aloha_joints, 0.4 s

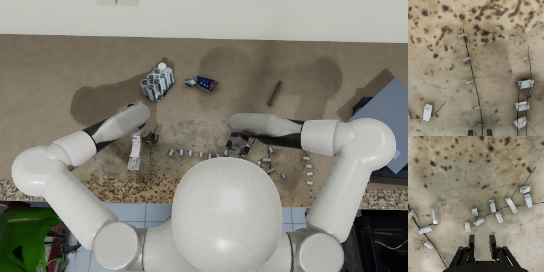R joints 109 26 -125 -103 9 2 61, 367 -91 93, 5 -3 -100, 35 94 -1, 23. L joints -93 49 118 -89 34 -45 -45, 419 258 37, 2 -5 -100, 7 100 -4, 21. Camera -10 37 1220, 36 0 -93, 2 -100 1
[-1.622, 0.851, 2.065, -1.547, 0.585, -0.777, -0.784, 0.30, 1.898, 0.445, -2.189, -1.803, 0.154, 0.042, 1.058, 0.33]

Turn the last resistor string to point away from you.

[-1.777, 0.934, 2.030, -1.621, 0.419, -0.886, -0.950, 1.00, 1.787, 0.157, -2.127, -1.544, 0.086, -0.262, 1.034, 0.34]
